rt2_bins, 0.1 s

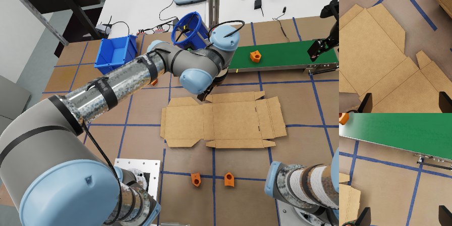R 501 -409 253, 8 -7 -99, 23 -97 8, 88. L 396 14 196, 7 17 -98, 81 -59 -4, 88. Camera -2 2 859, 40 24 -89, 9 -97 -22

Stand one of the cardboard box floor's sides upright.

0 128 128 128 128 128 128 0 118 118 120 128 123 138 0
